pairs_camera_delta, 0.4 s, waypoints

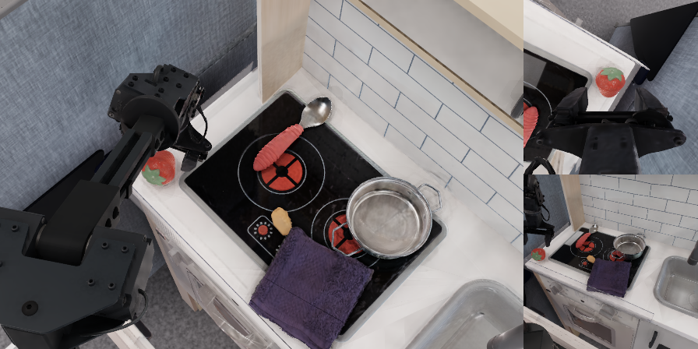R -114 -27 776, -20 34 92, -94 -33 -9, 56. Camera 770, 0 -40 -91

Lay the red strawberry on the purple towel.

position x=-8 y=+16 z=+36 rotation rx=+0.0 ry=+0.9 rz=+0.5
